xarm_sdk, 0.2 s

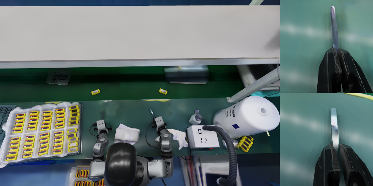R 300 -175 16, 79 30 -54, 37 -93 3, 8. L 282 193 15, 82 20 -54, 21 -98 -4, 4. Camera 50 -46 1017, 41 -2 -91, -1 -100 2
right.set_servo_cartesian([299.7, -174.5, 16.3, 177.1, -57.5, 24.2])
right.set_gripper_position(87)
left.set_servo_cartesian([281.9, 193.5, 15.3, -175.9, -57.4, 8.7])
left.set_gripper_position(38)

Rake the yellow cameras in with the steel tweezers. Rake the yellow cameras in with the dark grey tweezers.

right.set_servo_cartesian([309.4, -177.9, 38.7, 164.3, -53.8, 36.7])
right.set_gripper_position(0)
left.set_servo_cartesian([291.9, 195.6, 38.9, -161.8, -55.6, -7.6])
left.set_gripper_position(0)
